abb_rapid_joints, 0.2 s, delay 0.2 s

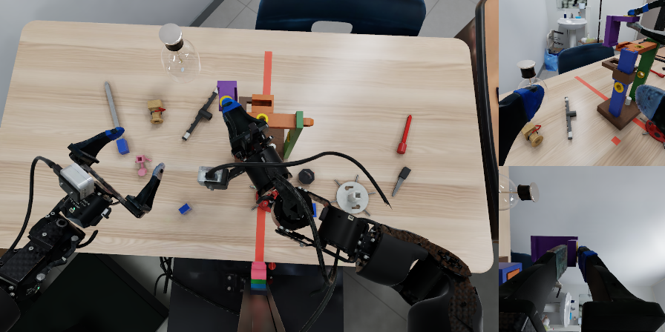R joints 30 23 -70 99 -54 -2 -34, 348 66 280, 84 55 -2, 3 -1 100, 9. L joints 14 -70 32 86 -44 -18 -51, 281 214 231, 79 -61 2, -61 -80 -1, 92. Camera 143 19 762, 22 1 -98, 6 -100 0
T_ROB_R: MoveAbsJ [30.4,23.4,-70.1,99.3,-53.6,-1.6,-33.7], vmax, fine, tool0;
T_ROB_R: g_MoveTo 8.7;
T_ROB_L: MoveAbsJ [13.8,-70.5,31.9,85.7,-44.1,-17.6,-51.2], vmax, fine, tool0;
T_ROB_L: g_MoveTo 91.9;

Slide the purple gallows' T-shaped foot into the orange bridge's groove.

T_ROB_R: MoveAbsJ [25.8,24.6,-68.4,96.9,-57.9,-5.9,-32.9], vmax, fine, tool0;
T_ROB_R: g_MoveTo 0.0;
T_ROB_L: g_MoveTo 92.4;
